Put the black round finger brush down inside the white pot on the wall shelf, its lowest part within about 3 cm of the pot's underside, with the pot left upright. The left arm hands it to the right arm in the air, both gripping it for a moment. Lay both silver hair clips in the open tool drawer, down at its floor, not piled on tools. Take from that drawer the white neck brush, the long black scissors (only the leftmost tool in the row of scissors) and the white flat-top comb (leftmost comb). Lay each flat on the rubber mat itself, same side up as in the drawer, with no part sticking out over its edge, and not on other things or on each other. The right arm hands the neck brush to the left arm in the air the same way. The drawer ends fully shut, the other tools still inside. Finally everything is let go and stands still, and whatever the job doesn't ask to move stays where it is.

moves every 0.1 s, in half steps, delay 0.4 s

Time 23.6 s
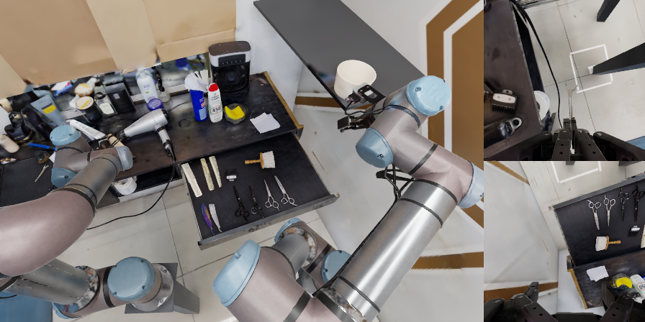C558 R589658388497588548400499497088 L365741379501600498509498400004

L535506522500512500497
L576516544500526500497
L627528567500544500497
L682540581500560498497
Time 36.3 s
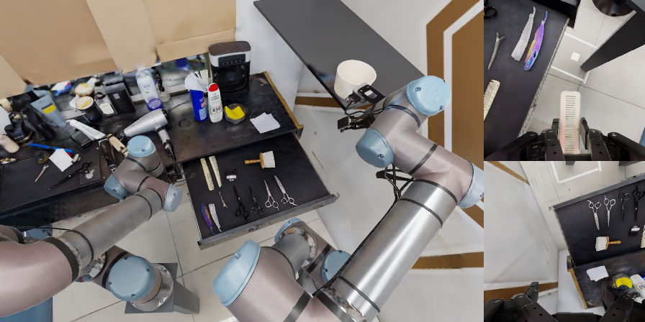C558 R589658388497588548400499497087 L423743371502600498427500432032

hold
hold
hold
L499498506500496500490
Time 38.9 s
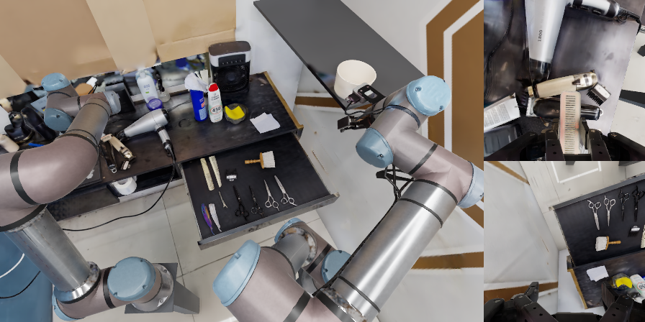C558 R589658388497588548400499497087 L345728425502600498561497421032

L277530453498426502490
L264536432498420502490
L268540417498422502490
L268542403498420502490
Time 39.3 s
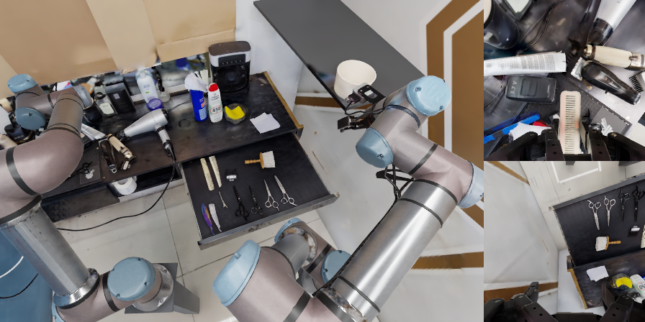C558 R589658388497588548400499497087 L315730424502600498585498448032

L283542397498426502490
L319538405500436502490
L366530424500452502490
L413520448500470500490
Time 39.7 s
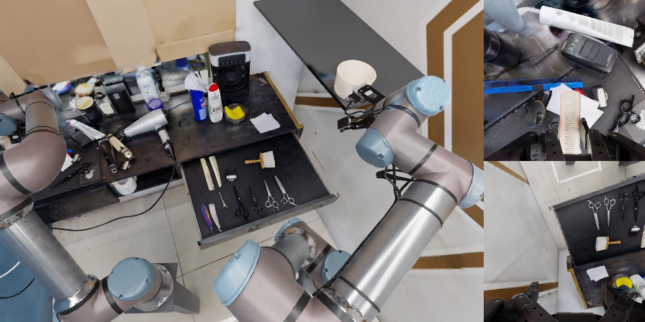C558 R589658388497588548400499497087 L286734417502600498598498479032

L450512470500482500490
L474508484500490500490
L489504494
L494504497
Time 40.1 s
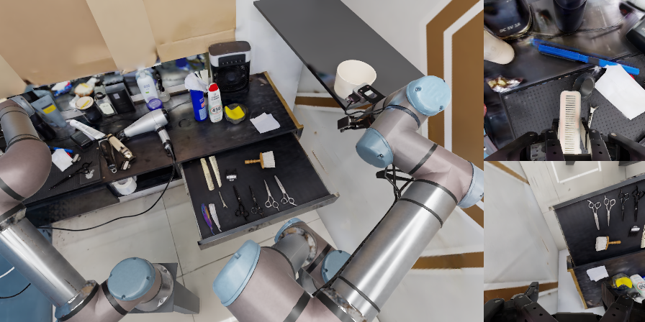C558 R589658388497588548400499497087 L263739406502600498600498506032

L498502500
hold
hold
hold
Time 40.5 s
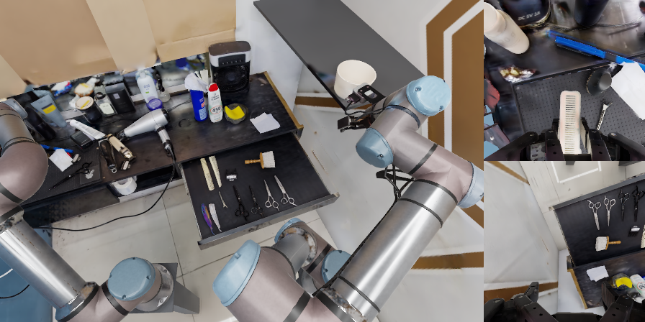C558 R589658388497588548400499497087 L259740403502600498599498512032

L500512502
L500524502
L500534500
L502544500
L502548498
L502544498
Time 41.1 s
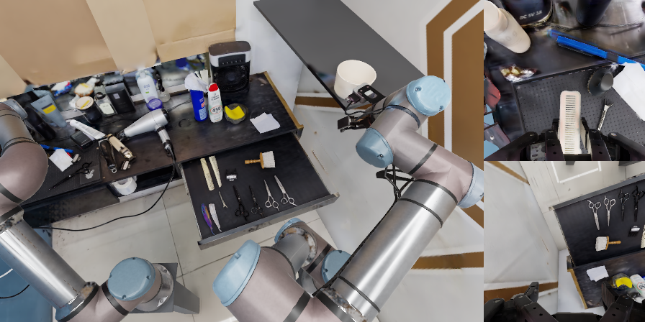C558 R589658388497588548400499497087 L258740403502600498599499513032

L502544498
L502546498
L502546500
L502548500
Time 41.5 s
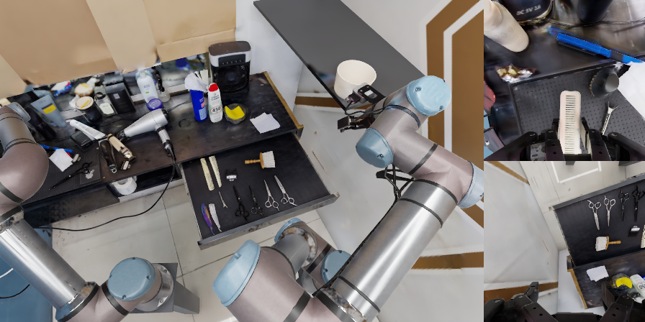C558 R589658388497588548400499497087 L258745403502600498599499513032

L502546500
L502542498
L502534498
L502528498
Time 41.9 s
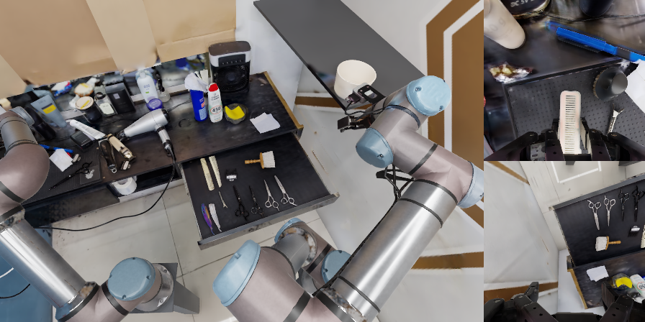C558 R589658388497588548400499497087 L258750403502600498599499513032

L502524498
L502518498498502500514
L502512500498502500512
L502508500498502500512
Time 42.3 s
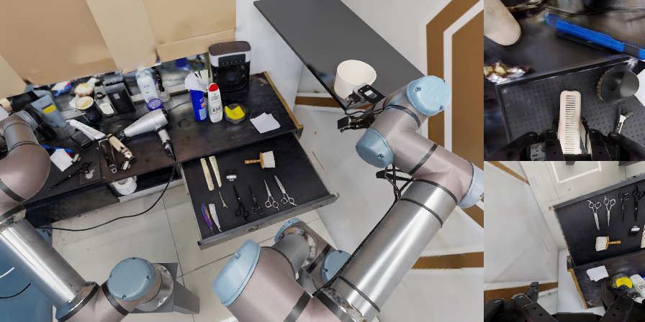C558 R589658388497588548400499497087 L258755403502600498599499513032

L502504500500502500512
L502490500500500500512
L502478500
L502466500500500500516
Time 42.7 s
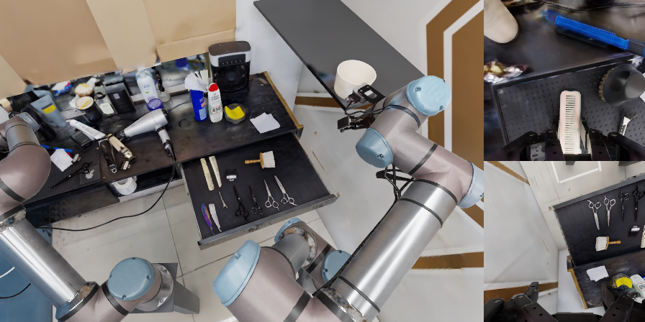C558 R589658388497588548400499497087 L258757403502600498599499513032

L502454500500500500516
L500444502500500500516
L500452502500500500516
L500464502500500500506
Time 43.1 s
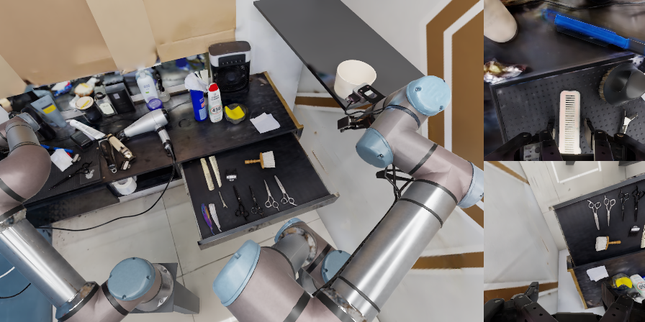C558 R589658388497588548400499497087 L258757403502600497599498513044

L500474502
L502482502
L502488502
L502490500
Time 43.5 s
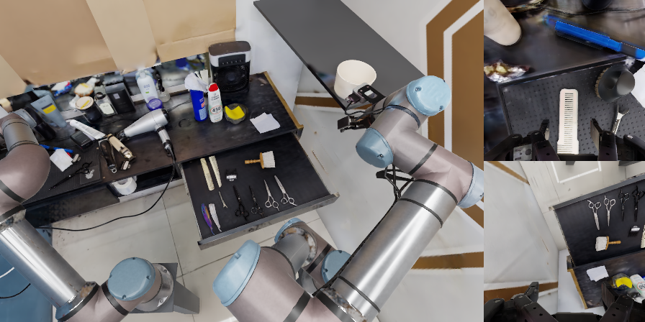C558 R589658388497588548400499497087 L258753403502600497599498513060

L500492500
L500492500
L500496500
hold
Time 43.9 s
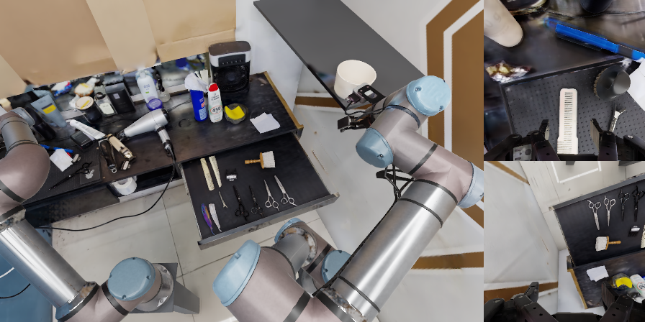C558 R589658388497588548400499497087 L258751403502600497599498513060

hold
hold
hold
L524498500500510500500
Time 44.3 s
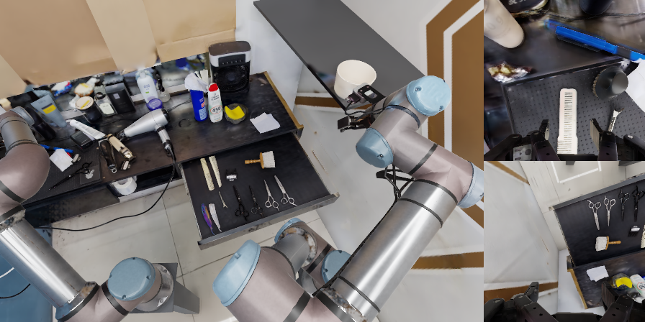C558 R589658388497588548400499497087 L258750403502600497599498513060

L576494496500530500500
L625490487502550500500
L640490484502556498500
L612492483502546498500
L577496488500530498500
L542498492500516500500
L521500497500508500500
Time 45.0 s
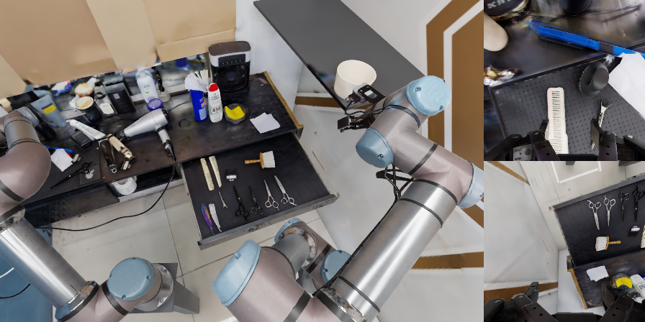C558 R589658388497588548400499497087 L266749403502600497600498503060

L508500499
L504500499
hold
hold
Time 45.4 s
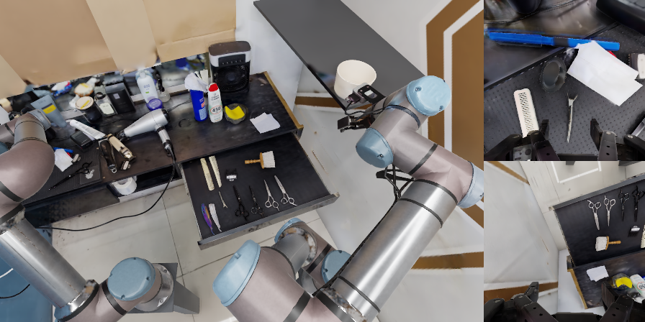C558 R589658388497588548400499497087 L277748401502600497599498488060

hold
hold
hold
L498512502500500500462
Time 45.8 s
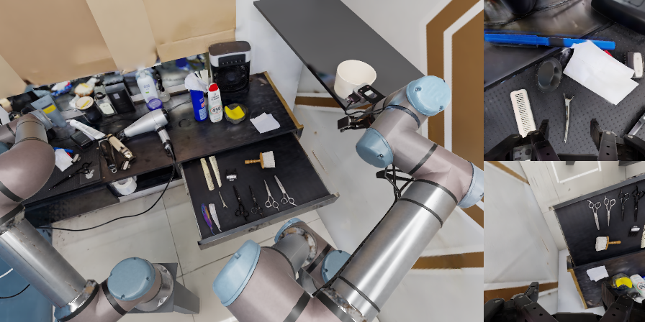C558 R589658388497588548400499497087 L278748401502600497599498486060

L499524504500502500462
L499536504500502500462
L501546504
L502546502500504500474
L502542502500504500489
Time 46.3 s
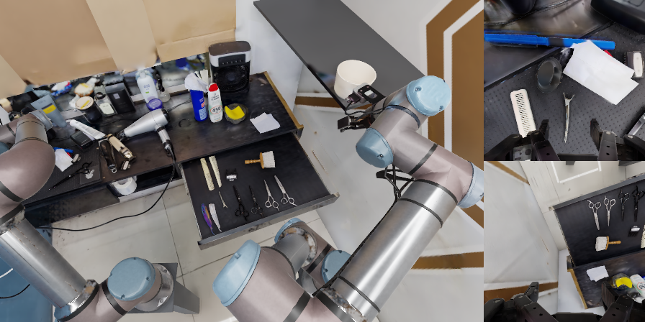C558 R589658388497588548400499497087 L277748401502600498599498486060

L502540500
L502534500
L502530500
L502522500
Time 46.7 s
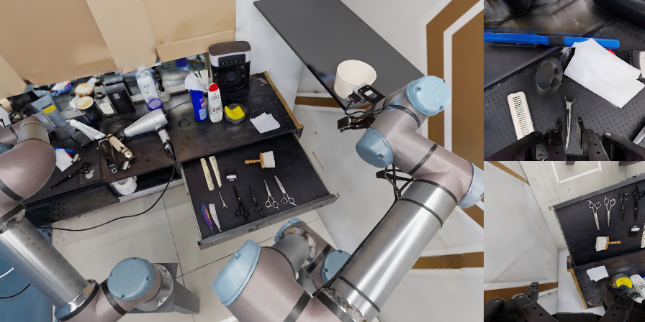C558 R589658388497588548400499497087 L277753401501600498599498485023

L502516498
L502512498
L502508498
L502508498498500498478
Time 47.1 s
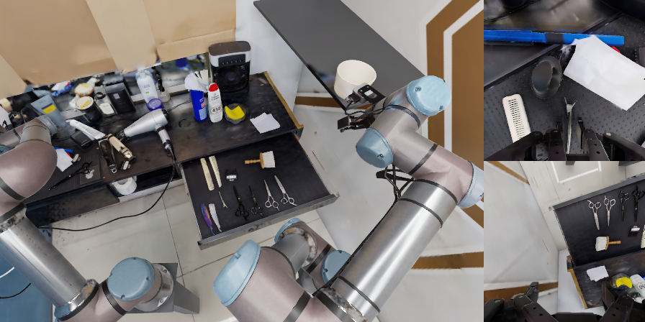C558 R589658388497588548400499497087 L277756402501600498599499484023

L502506498498500498478
L502506500498500498478
hold
L500502500500500500490
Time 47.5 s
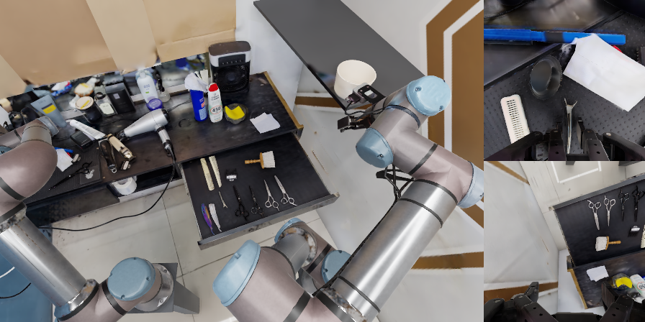C558 R589658388497588548400499497087 L277757402501600498599499484023

hold
L500492500
L500484500
L500472500
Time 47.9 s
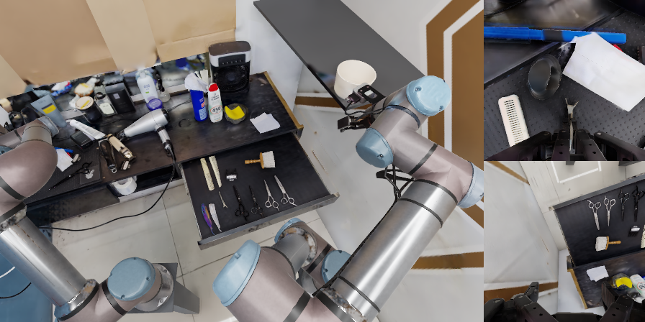C558 R589658388497588548400499497087 L278757401502600497599498484005

L500460500
L498448502
L498446502
L498456502
L498468502
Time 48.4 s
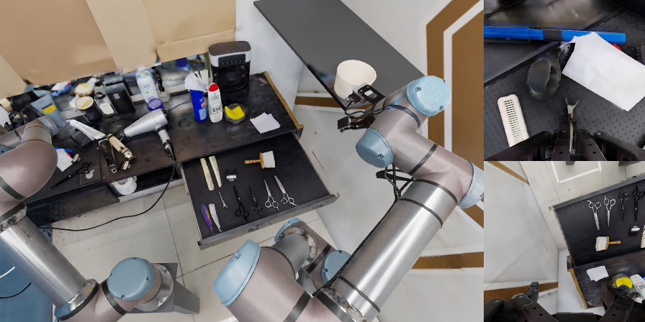C558 R589658388497588548400499497087 L278757401502600497599497484005

L498478502
L498484502
L498488502
L498490500
